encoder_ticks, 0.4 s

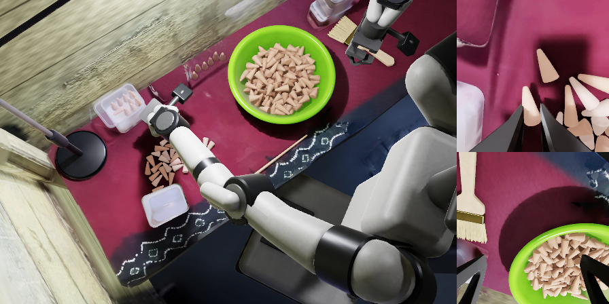R joints -44 119 -69 -132 -89 -48 -6, 166 -391 199, -1 -1 -100, 1 100 -1, 89. L joints -46 -12 -45 -28 -36 9 -55, 565 -28 39, 11 -19 -98, -97 20 -15, 15. Camera 241 249 1168, 11 -24 -96, -90 -44 1
1548,3397,1268,548,1031,1500,1980,89,1528,1913,1531,1728,1642,2154,1428,15

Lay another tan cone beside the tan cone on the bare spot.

1548,3397,1268,548,1031,1500,1980,89,1585,1908,1625,1697,1522,2140,1410,12
